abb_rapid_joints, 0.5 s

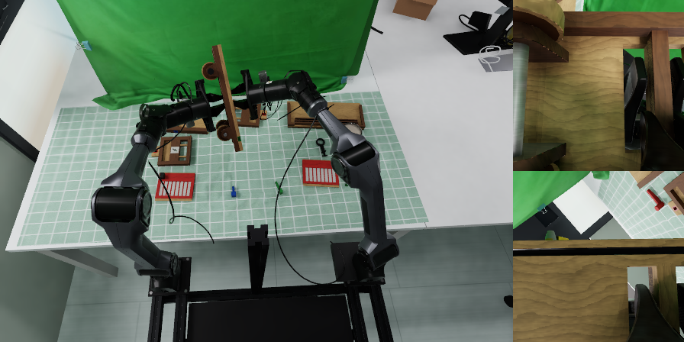R joints 26 128 -121 65 55 48, 456 97 270, 19 91 -36, -64 -17 -75, 21. L joints -4 93 -72 -82 48 -31, 426 103 295, 54 -79 -29, 64 16 75, 12. Camera -170 45 951, 48 -3 -88, -5 -100 1
T_ROB_R: MoveAbsJ [25.6,127.9,-121.3,64.7,55.1,48.4], vmax, fine, tool0;
T_ROB_R: g_MoveTo 20.5;
T_ROB_L: MoveAbsJ [-3.7,93.2,-72.0,-81.6,48.2,-30.6], vmax, fine, tool0;
T_ROB_L: g_MoveTo 12.0;

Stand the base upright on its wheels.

T_ROB_R: MoveAbsJ [25.6,128.0,-121.1,64.4,54.3,48.5], vmax, fine, tool0;
T_ROB_R: g_MoveTo 20.8;
T_ROB_L: g_MoveTo 0.0;
